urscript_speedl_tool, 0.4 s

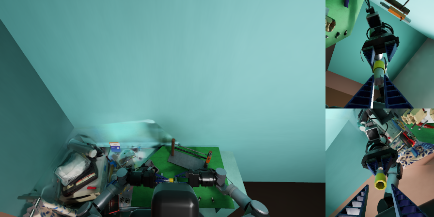R 64 1023 377, -100 3 4, -1 71 -70, 41. L 3 1022 376, 100 0 -2, 1 -87 49, 18. Camera 1267, -1 71 71, 100 2 0

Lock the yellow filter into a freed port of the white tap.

speedl(in_tool([0.001, 0.004, 0.028, 0.01, -0.03, 0.00]), a=5) # right
rq_move(151) # right
speedl(in_tool([0.000, 0.000, 0.000, 0.00, 0.00, 0.00]), a=5) # left
rq_move(255) # left
